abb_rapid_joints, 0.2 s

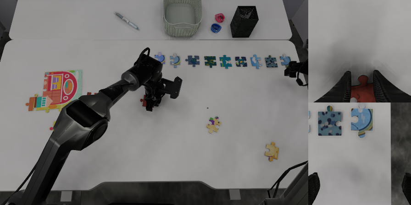R joints -28 136 -115 12 55 -35, 503 -528 81, 37 1 -93, 3 -100 0, 99. L joints -38 144 -121 -5 66 69, 403 -12 13, -1 -13 -99, -97 22 -1, 24. Camera -5 0 863, 42 0 -91, 3 -100 2
T_ROB_R: MoveAbsJ [-28.5,135.7,-114.9,11.9,55.1,-35.3], vmax, fine, tool0;
T_ROB_R: g_MoveTo 99.1;
T_ROB_L: MoveAbsJ [-38.0,144.1,-120.7,-5.1,65.9,68.8], vmax, fine, tool0;
T_ROB_L: g_MoveTo 23.6;

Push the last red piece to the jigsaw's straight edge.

T_ROB_R: g_MoveTo 99.3;
T_ROB_L: MoveAbsJ [-37.0,142.0,-115.3,-2.1,65.4,75.8], vmax, fine, tool0;
T_ROB_L: g_MoveTo 23.9;
